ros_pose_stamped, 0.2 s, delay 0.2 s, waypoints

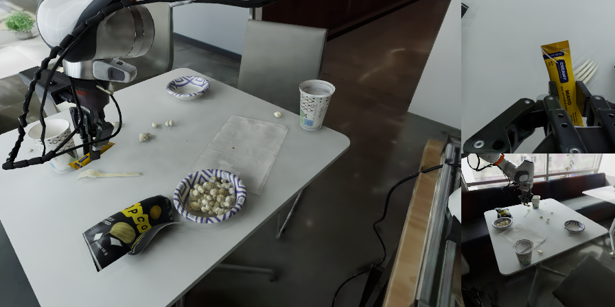R 720 304 85, 3 31 -95, 100 -9 0, 25. Camera 159 533 482, 48 -62 -62, -81 -59 -3
pose: {position: {x: 0.7202, y: 0.3043, z: 0.0851}, orientation: {x: -0.727, y: -0.668, z: -0.117, w: 0.106}}
gripper: {position: 0.0246}

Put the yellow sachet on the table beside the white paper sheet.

pose: {position: {x: 0.7068, y: 0.2292, z: 0.0835}, orientation: {x: -0.733, y: -0.661, z: -0.117, w: 0.105}}
gripper: {position: 0.0000}
